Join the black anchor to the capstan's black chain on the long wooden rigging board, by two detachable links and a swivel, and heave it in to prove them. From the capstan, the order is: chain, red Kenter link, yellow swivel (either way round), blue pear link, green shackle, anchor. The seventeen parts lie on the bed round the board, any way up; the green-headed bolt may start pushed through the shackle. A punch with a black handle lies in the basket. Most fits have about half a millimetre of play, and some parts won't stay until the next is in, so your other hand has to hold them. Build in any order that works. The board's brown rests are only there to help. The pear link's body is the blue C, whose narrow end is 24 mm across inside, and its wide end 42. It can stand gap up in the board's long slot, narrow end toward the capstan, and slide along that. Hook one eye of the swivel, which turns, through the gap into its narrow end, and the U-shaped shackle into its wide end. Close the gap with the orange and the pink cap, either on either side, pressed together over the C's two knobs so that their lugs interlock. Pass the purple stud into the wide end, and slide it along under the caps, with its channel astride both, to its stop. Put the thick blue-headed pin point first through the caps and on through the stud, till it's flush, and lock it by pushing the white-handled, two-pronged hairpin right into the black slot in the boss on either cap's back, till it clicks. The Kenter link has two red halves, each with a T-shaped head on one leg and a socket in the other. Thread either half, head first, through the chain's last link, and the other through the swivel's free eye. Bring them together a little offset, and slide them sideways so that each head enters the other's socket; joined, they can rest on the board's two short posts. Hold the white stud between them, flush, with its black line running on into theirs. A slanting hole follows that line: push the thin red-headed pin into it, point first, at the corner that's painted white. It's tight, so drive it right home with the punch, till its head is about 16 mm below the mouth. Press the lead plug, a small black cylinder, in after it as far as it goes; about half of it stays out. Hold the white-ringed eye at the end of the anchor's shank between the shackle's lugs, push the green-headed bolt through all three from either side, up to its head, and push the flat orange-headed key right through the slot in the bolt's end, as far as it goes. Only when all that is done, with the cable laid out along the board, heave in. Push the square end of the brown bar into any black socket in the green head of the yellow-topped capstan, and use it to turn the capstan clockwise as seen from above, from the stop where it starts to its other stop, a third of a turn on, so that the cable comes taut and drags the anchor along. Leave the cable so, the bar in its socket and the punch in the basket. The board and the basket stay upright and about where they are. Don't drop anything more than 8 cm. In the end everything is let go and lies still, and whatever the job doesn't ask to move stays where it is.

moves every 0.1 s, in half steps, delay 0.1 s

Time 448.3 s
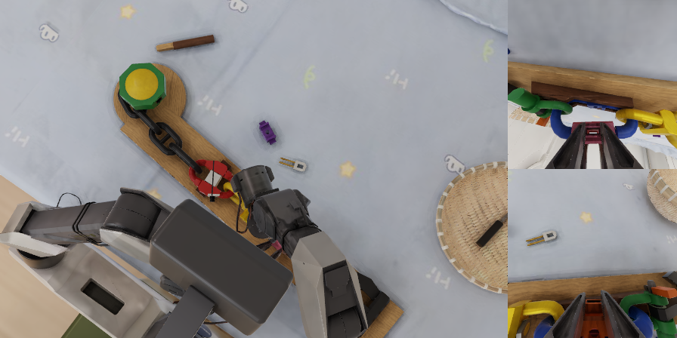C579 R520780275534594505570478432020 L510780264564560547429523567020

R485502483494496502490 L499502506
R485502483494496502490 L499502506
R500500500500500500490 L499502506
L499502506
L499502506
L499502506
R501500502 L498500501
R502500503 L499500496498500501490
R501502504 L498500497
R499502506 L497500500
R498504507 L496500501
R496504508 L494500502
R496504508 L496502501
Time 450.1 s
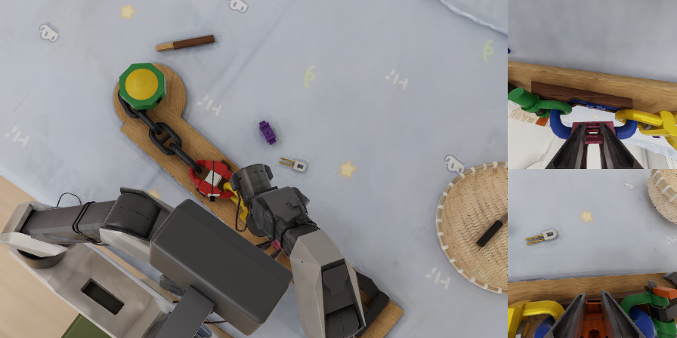C579 R520781275534594504570477433020 L510780264564561547429524566020

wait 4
R500500503 L497500500
R498502504 L497500502
hold
hold
hold
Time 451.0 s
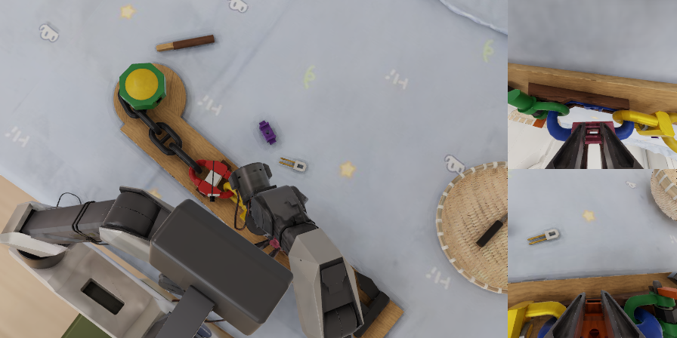C579 R519781276533594504570478433020 L509781265564561547429523566020

hold
R500496500 L503496500
L507492502500498497490
R500496497 L508492504
R499496496 L506494505
L506494505
L505494504
L504496505
L505496504
L504496502
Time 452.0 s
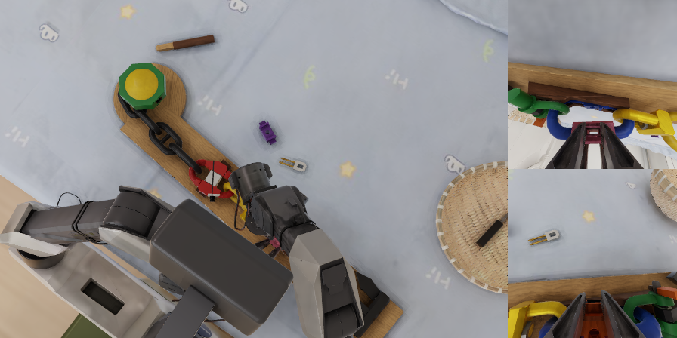C579 R519781276533594504570478432020 L509780265564561547429523567020

L502496503
hold
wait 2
R499502498 L500498500
R496502495 L501500502
R495500494
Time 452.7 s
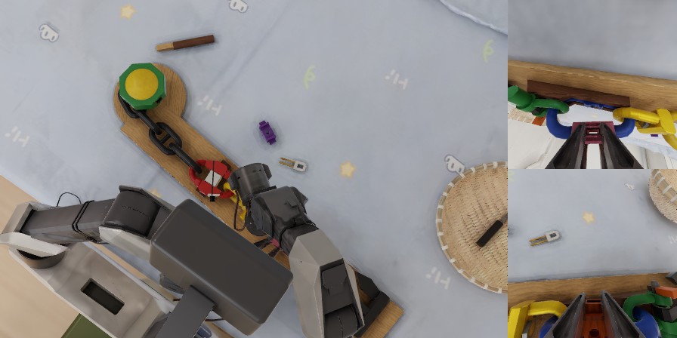C579 R519780275534594505570478432020 L510780265564561548429523566020

R494500495 L504498502
R495500496 L504500502
R495500496 L502502503
R496500498
hold
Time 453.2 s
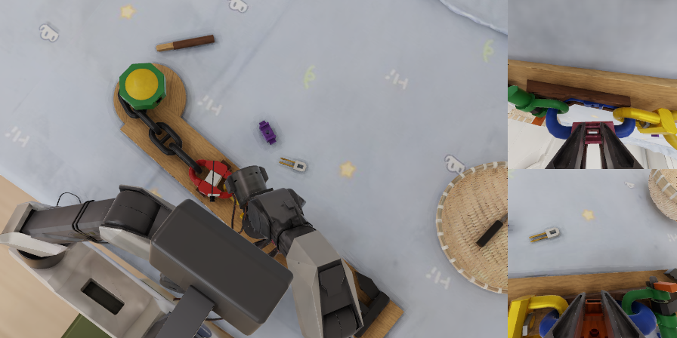C579 R518780274533594504570478432020 L510780266564561548429523566020

hold
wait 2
R499500498 L502502499
R499498498
hold
hold
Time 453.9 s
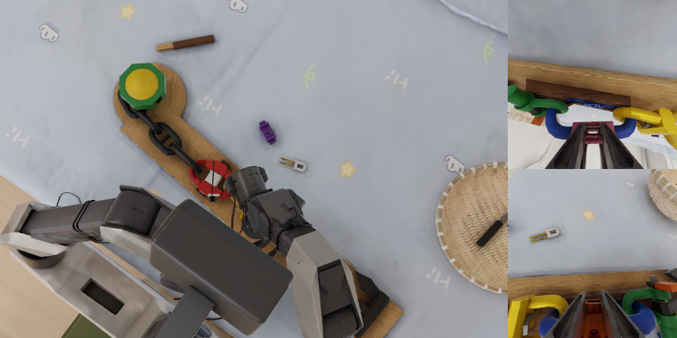C579 R518781274534594504570478432020 L510780266564560548429523566020

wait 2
R496500495 L501500502
R495500494498498501490 L502500503
R491502491 L504498505
R489504488495498504490 L503496508499498498490
R490502490495498504490 L503496508
R489502491 L503496508
